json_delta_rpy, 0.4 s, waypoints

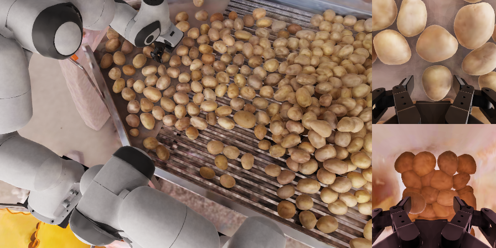R -31 13 -266, -6 -24 -97, -95 -27 13, 69. L 630 224 10, 7 -1 -100, -99 15 -7, 62. Camera 34 -153 995, 32 15 -93, 42 -91 0

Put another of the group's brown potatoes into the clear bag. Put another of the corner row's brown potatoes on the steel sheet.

{"right": {"position": {"x": -0.9, "y": -2.3, "z": 1.8}, "rotation": {"roll": 0.2, "pitch": 0.0, "yaw": 0.5}}, "left": {"position": {"x": -0.3, "y": -0.3, "z": -0.2}, "rotation": {"roll": -0.1, "pitch": 0.4, "yaw": 0.0}}}
